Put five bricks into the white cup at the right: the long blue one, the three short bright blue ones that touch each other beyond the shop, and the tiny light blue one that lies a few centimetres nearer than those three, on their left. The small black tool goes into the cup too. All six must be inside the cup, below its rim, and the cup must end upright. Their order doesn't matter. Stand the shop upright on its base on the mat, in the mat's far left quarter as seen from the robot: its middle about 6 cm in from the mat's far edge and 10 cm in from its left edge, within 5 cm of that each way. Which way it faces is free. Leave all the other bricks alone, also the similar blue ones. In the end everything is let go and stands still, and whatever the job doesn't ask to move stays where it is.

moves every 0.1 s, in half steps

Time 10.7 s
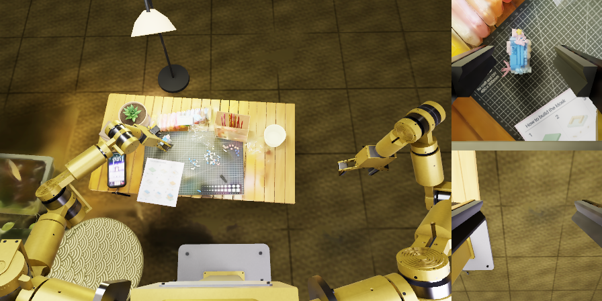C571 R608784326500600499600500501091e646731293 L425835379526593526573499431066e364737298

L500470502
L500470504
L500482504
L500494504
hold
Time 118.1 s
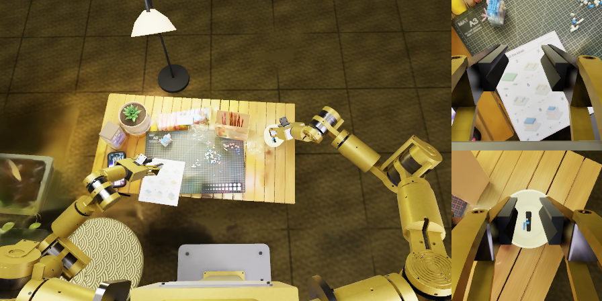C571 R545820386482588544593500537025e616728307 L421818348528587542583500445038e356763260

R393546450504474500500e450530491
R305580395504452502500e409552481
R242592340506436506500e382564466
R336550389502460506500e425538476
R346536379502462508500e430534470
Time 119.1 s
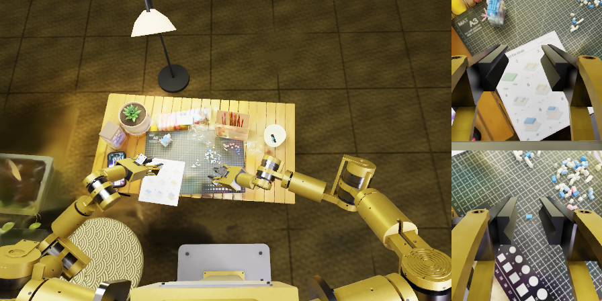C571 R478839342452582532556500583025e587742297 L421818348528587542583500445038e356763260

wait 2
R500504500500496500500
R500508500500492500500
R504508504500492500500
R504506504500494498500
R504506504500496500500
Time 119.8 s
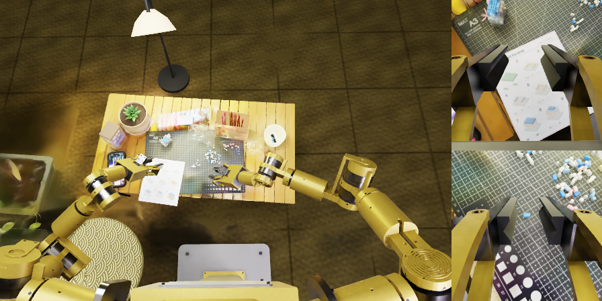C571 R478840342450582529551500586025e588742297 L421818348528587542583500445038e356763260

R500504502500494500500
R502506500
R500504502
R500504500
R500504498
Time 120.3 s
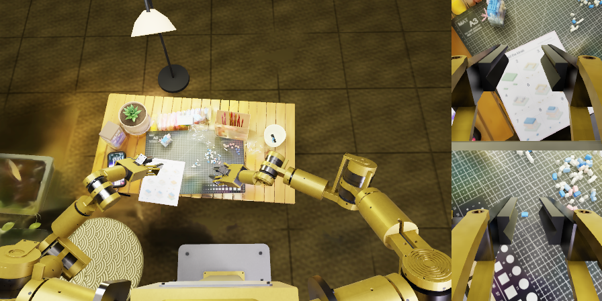C571 R479841343450582528549500587025e588742297 L421818348528587542583500445038e356763260

R498506498
R498506498
R498504498
R500504498
R500504498
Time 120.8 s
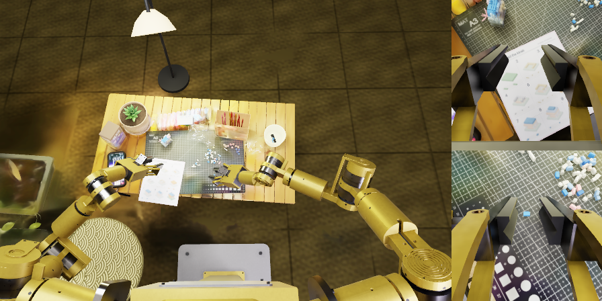C571 R478843342450582528549500587025e587742297 L421818348528587542583500445038e356763260

R500504498
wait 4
R500502500
R500504498
R500504498
hold
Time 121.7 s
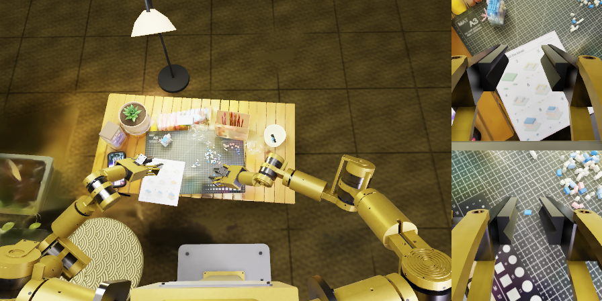C571 R478843342450582528549500587025e587743296 L421818348528587542583500445038e356763260

hold
hold
hold
hold
R502500502
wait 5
R502500500500500500481
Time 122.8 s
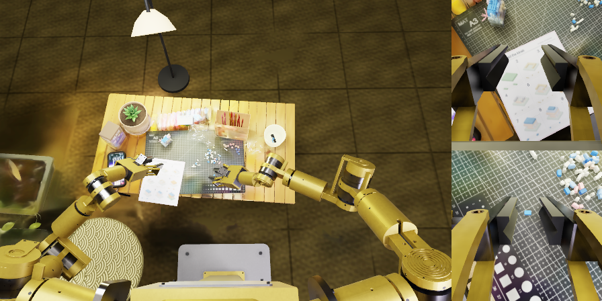C571 R478843342450582528549500587022e587743296 L421818348528587542583500445038e356763260

R502500500500500500481
R500500500500500500490
hold
hold
hold
R500488500
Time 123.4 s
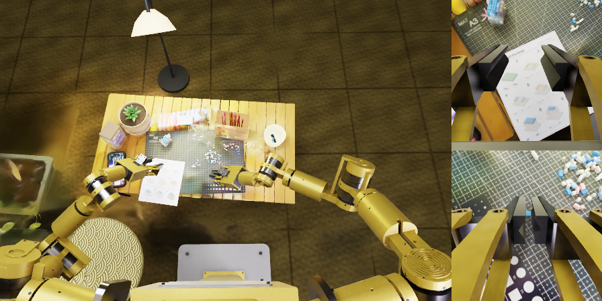C571 R478843342450582528549501587006e587742297 L421818348528587542583500445038e356763260

R500474500
R502472502
R502470504
R500470502
R500470502
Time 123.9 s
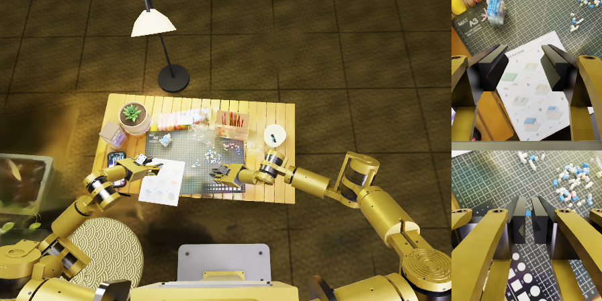C571 R478836342450582528549501587006e589740299 L421818348528587542583500445038e356763260

R500482502
R500494502
hold
hold
R542502536498508496500e516492509
R648500620493528482500e548468531
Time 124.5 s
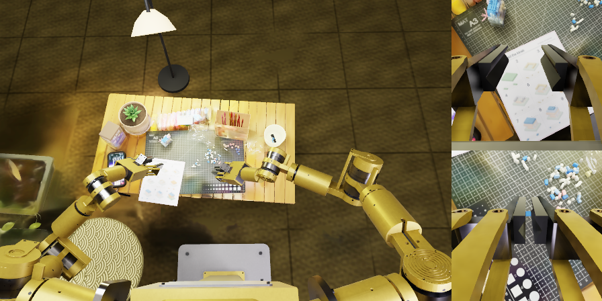C571 R486835347454584529553500585006e593738301 L421818348528587542583500445038e356763260

R758478690486550471500e581440550
R677472634491536483500e560456535
R684450620491538489500e566448530
R722430616483548489500e578436532
R689428602488540491500e567442524
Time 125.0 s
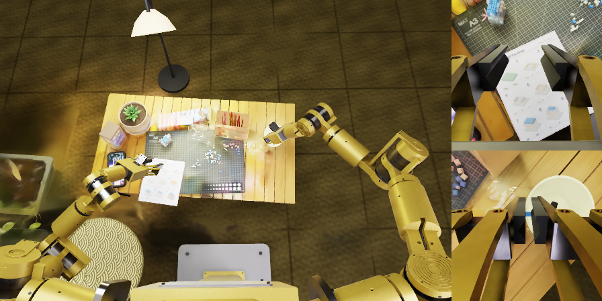C571 R541825381480594529582500558006e610725310 L421818348528587542583500445038e356763260

R576462542496516498500e530474510
R515490511
hold
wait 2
R498530504e490516493
R496592506e465544482
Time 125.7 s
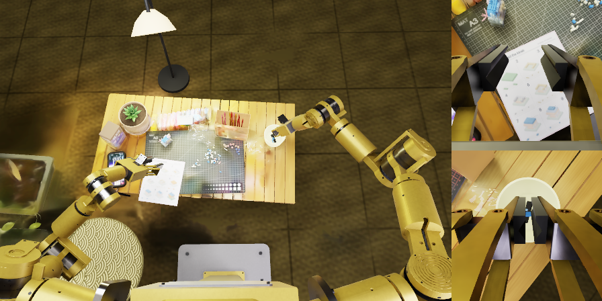C571 R546826386481594529584500555006e611724310 L421818348528587542583500445038e356763260

R496612492e461550478
R497566482e481528487
R497516490
hold
hold
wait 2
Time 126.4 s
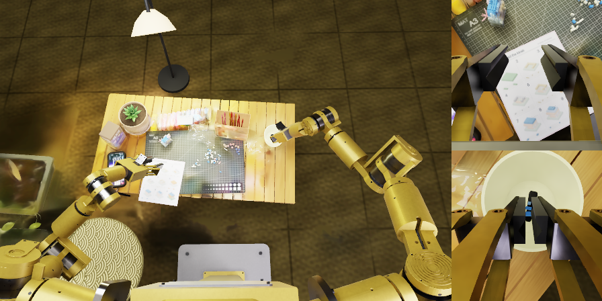C571 R546838384482594528584500555006e606729308 L421818348528587542583500445038e356763260

R500488500500500500520
R500476502500500500520
R502472502502500500514
R502470502
R504472502
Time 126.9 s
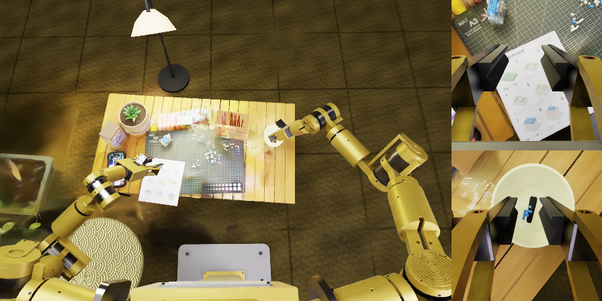C571 R545832384481594529584500555025e609727309 L421818348528587542583500445038e356763260

R502470502
R500470502
R502482502
R500480502
R502476500
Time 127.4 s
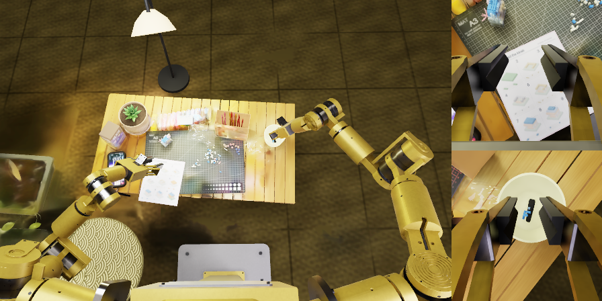C571 R546826384481594529584500555025e611725310 L421818348528587542583500445038e356763260

R500470504
R502470502
R500470502
R500472502
R500472502
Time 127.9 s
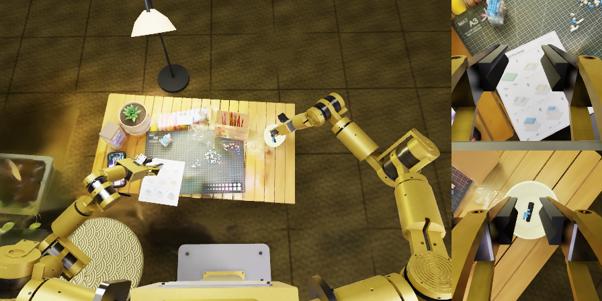C571 R545818384481594529584500555025e613722311 L421818348528587542583500445038e356763260

R502480502
R500492502
hold
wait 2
R478518491502496500500e490510497
R420558466508484500500e467538486
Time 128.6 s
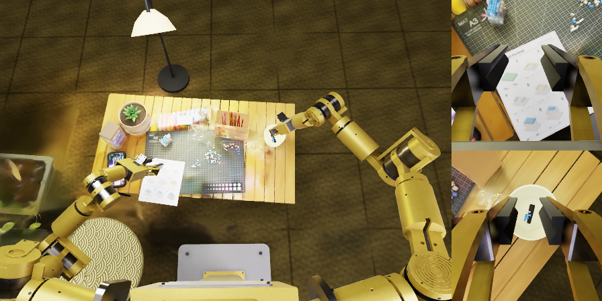C571 R542819384480593531582499557025e611723310 L421818348528587542583500445038e356763260

R344596421516468507500e440570469
R281608370519456515500e427588452
R257596325515454521500e421590440
R279560320509460525500e431574440
R351528368505472518500e456548456
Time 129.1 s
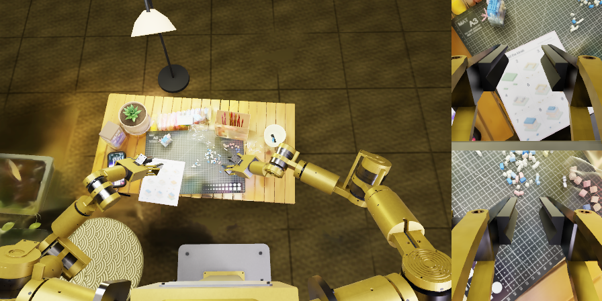C571 R490839351455583533558499581025e596741299 L421818348528587542583500445038e356763260

R441512435500490506500e481520481
R489502481
R498500498
hold
hold
R500502500500494500494
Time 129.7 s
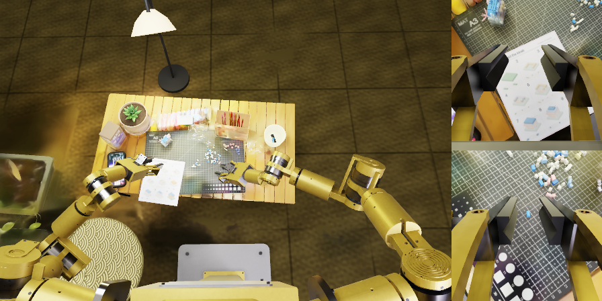C571 R485840346452582532555500583025e593743297 L421818348528587542583500445038e356763260

R498506502500492500494
R502508504500494500500
R500506502500494500500
R500506502500494500500
R500506502500494500500
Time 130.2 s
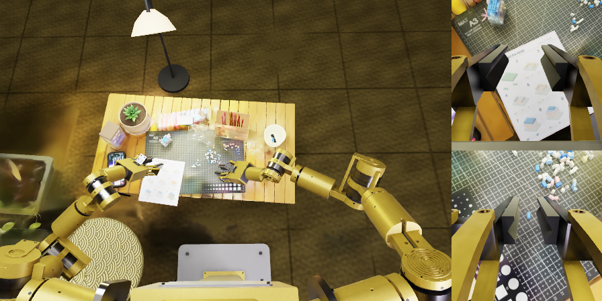C571 R485841346450582529550500587020e594743298 L421818348528587542583500445038e356763260

R502504504
R500502502
R498504500
R498504498
R500504498
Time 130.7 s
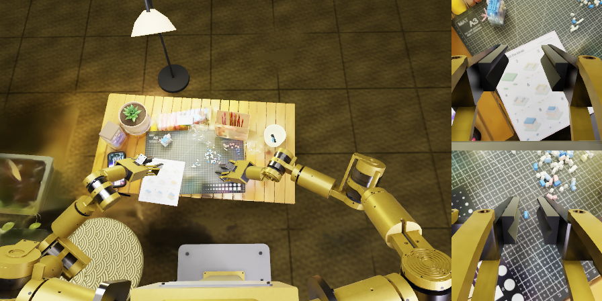C571 R485842347450582528550500587020e593743298 L421818348528587542583500445038e356763260

R498504498
R498506498
R498506498
R498506496
hold
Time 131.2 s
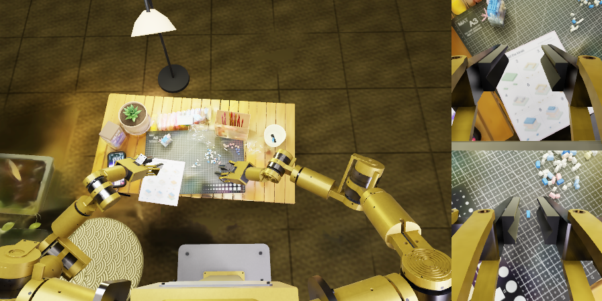C571 R485843346450582528549500587020e593743297 L421818348528587542583500445038e356763260

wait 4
R502500500
R504502502
R504504502
R504504502
hold
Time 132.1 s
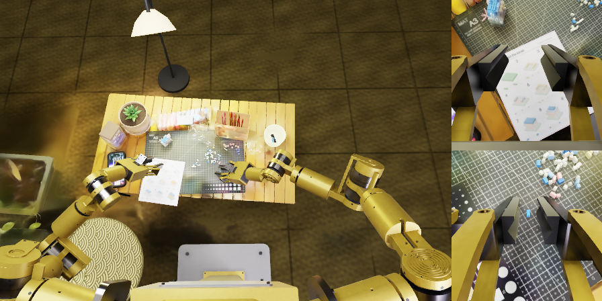C571 R485843346450582528549500587020e593743297 L421818348528587542583500445038e356763260

hold
hold
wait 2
R502500500500498500480
R502500500500498500480
R502500500500500500491
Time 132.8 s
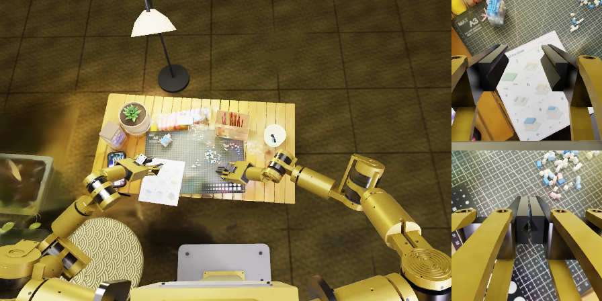C571 R485843346449582528549500587002e593743297 L421818348528587542583500445038e356763260

hold
hold
hold
R500488500
R500476500
R500472500
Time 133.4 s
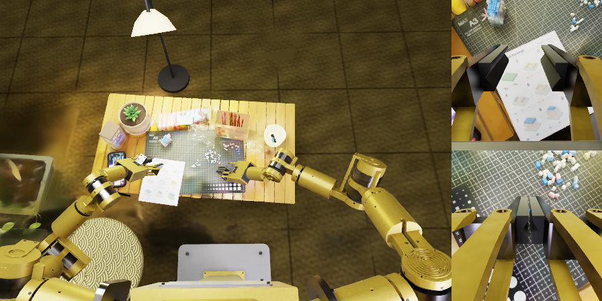C571 R485841346450582528549501587002e594742298 L421818348528587542583500445038e356763260

R500470502
R500474502
R500486502
R498496502
hold
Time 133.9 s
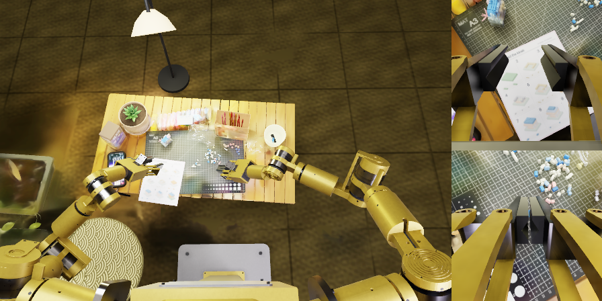C571 R485837346450582528549500587002e597740300 L421818348528587542583500445038e356763260

hold
R534496530498508498498e516492507
R623484603494528492498e555472525
R721462674493550486498e594446539
R770432699493560488498e616428538
R666448619498536494498e573454520
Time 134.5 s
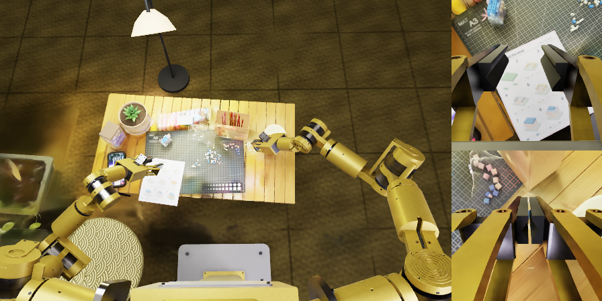C571 R527829377468587536574500567002e613731306 L421818348528587542583500445038e356763260

R641446590498532496498e561460511
R623450567496530498498e554464509
R575468548502516498498e534476504
R517492511
hold
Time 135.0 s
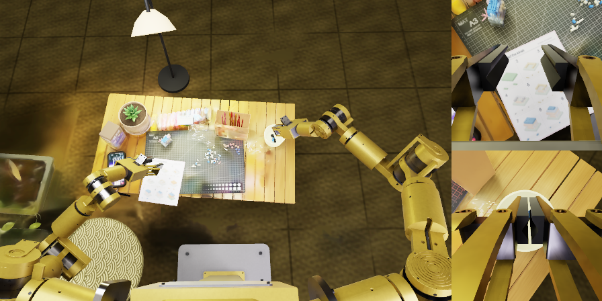C571 R546822388475588540584499555002e621726307 L421818348528587542583500445038e356763260

hold
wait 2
R496532504e486516495
R494594504e463544484
R494610492e459552480
R497562484e479528487
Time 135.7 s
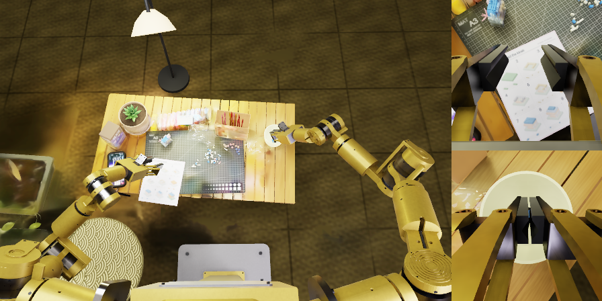C571 R545837387474588540584499555002e616732305 L421818348528587542583500445038e356763260

R497518490
hold
hold
hold
R500488500500500500524
R500476500500500500524
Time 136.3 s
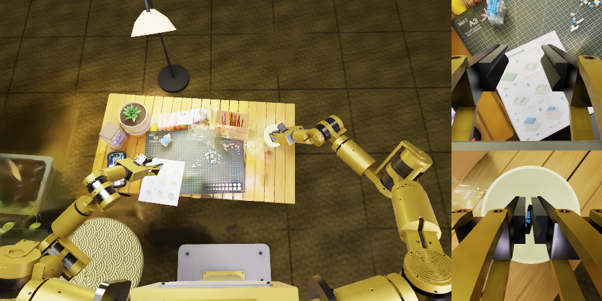C571 R544836387474588539584500555014e616732305 L421818348528587542583500445038e356763260

R500470502500500500519
R502470502
R502474502
R500474502
R500474502
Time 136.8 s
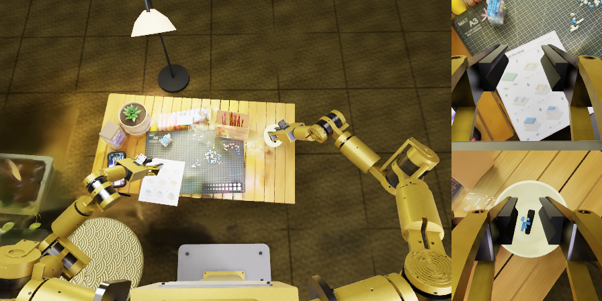C571 R544829387474588539584500555025e618729306 L421818348528587542583500445038e356763260

R500472504
R502470502
R502474502
R502488502
hold
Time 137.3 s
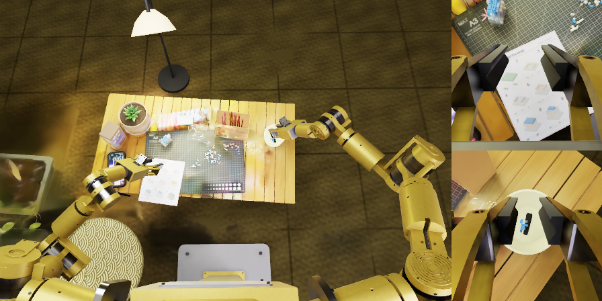C571 R545824388474588540584500555025e620727307 L421818348528587542583500445038e356763260

hold
hold
R504490494500500500540
R509480488500500500540
R513478489500500500540
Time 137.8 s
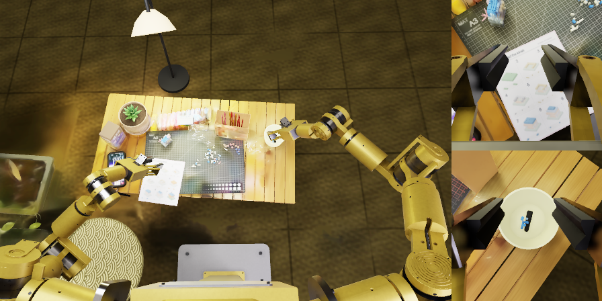C571 R545821386474588540584500555062e622726307 L421818348528587542583500445038e356763260

R513478487500500500535
R511478487500500500523
R508484492500500500511
R504492498
hold
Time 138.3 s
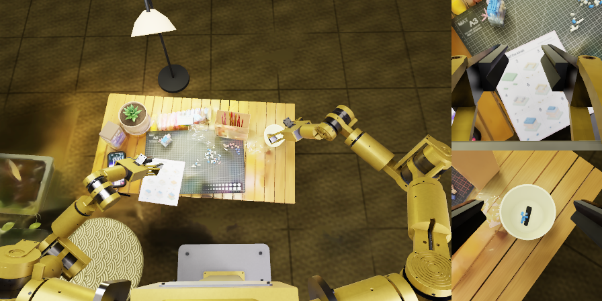C571 R547818384474588539584500555090e626724307 L421818348528587542583500445038e356763260

hold
hold
hold
hold
hold
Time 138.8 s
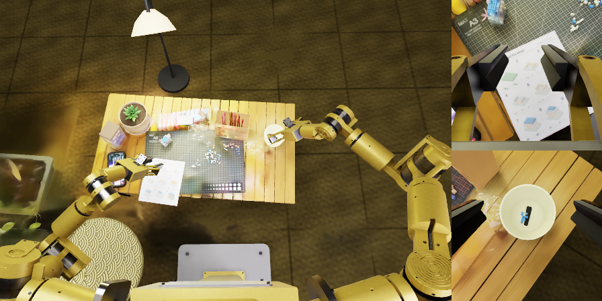C571 R547818384474588539584500555090e626724307 L421818348528587542583500445038e356763260

hold
hold
hold
hold
hold
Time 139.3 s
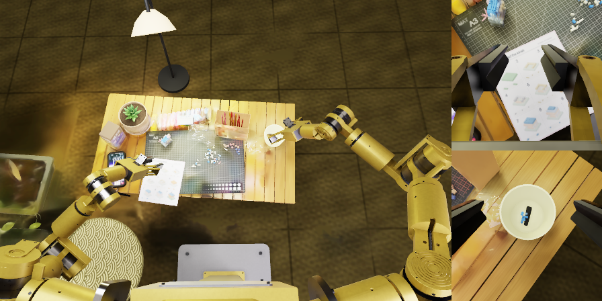C571 R547818384474588539584500555090e626724307 L421818348528587542583500445038e356763260

hold
hold
hold
hold
hold
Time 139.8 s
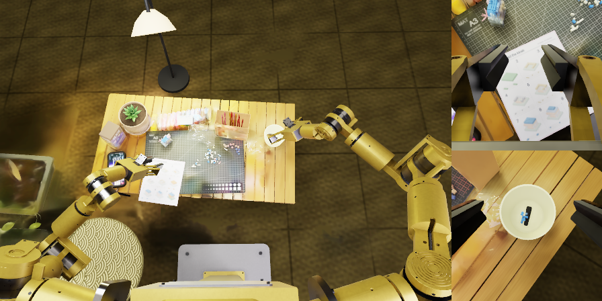C571 R547818384474588539584500555090e626724307 L421818348528587542583500445038e356763260

done
